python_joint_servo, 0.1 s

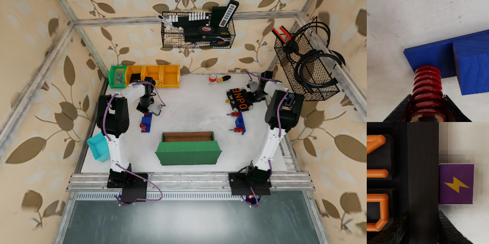R joints -14 129 96 -39 -8 -22, 490 -405 28, 34 6 -94, 17 -99 0, 24. L joints -13 122 92 -58 -15 95, 408 261 53, 9 26 -96, -95 30 -1, 29. Camera -114 -4 840, 49 3 -87, 0 -100 -4
right.servo_j([-0.248, 2.250, 1.681, -0.686, -0.136, -0.392])
right.gripper.move(0.024)
left.servo_j([-0.225, 2.127, 1.597, -1.011, -0.255, 1.664])
left.gripper.move(0.029)

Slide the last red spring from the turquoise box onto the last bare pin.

right.gripper.move(0.000)
left.servo_j([-0.225, 2.127, 1.597, -1.009, -0.255, 1.666])
left.gripper.move(0.000)
